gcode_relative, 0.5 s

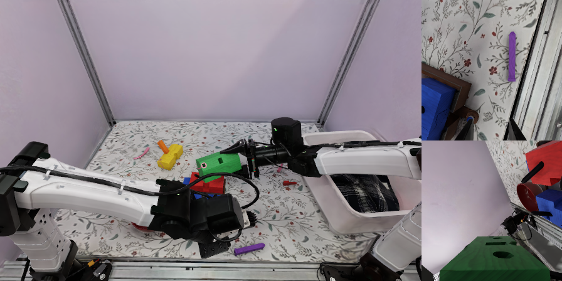R 245 -27 216, 1 98 -22, -43 -20 -88, 60. L 76 -11 112, 29 -37 -88, -95 -26 -20, 37. Camera -172 9 649, 77 2 -64, 2 -100 -1

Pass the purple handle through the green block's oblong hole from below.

T1 G91 G1 X0.0 Y0.0 Z0.0 A0.0 B0.0 C0.0 S19.3
T2 G91 G1 X-8.2 Y-9.8 Z-20.7 A-1.9 B4.4 C-0.8 S36.2
